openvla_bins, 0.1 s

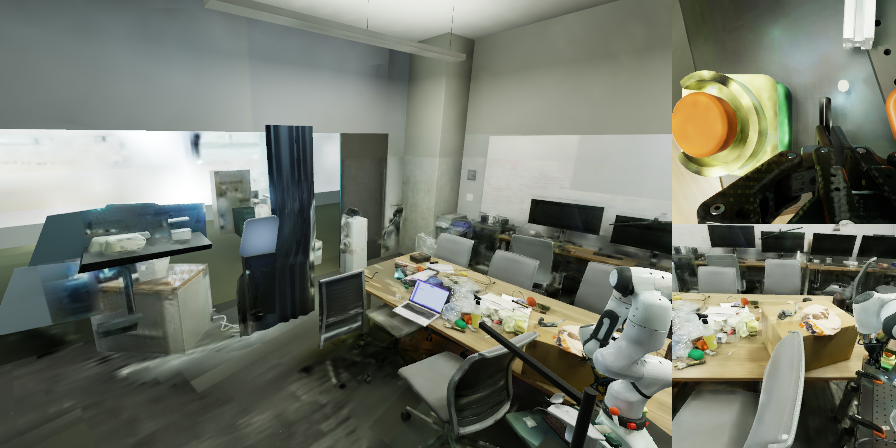R 1280 824 1462, 21 96 -17, -95 24 19, 8. Camera 1215, 0 -97 -26

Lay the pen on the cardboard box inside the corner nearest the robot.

128 128 128 128 128 128 0
